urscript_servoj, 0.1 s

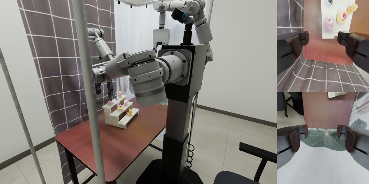R joints 69 106 -100 -65 21 -96 87, 373 -411 491, 0 4 -100, 100 -1 0, 101. L joints -161 -110 -93 59 14 -129 -110, 561 144 263, 3 2 -100, -99 -16 -3, 102. Camera -249 797 651, 55 -76 -34, -81 -59 0
servoj([1.2060, 1.8556, -1.7408, -1.1308, 0.3659, -1.6794, 1.5248]) # right
rq_move(0) # right
servoj([-2.8110, -1.9207, -1.6186, 1.0310, 0.2400, -2.2602, -1.9211]) # left
rq_move(0) # left

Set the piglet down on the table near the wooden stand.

servoj([-2.8212, -1.9300, -1.6004, 0.9783, 0.1890, -2.2441, -2.0019]) # left
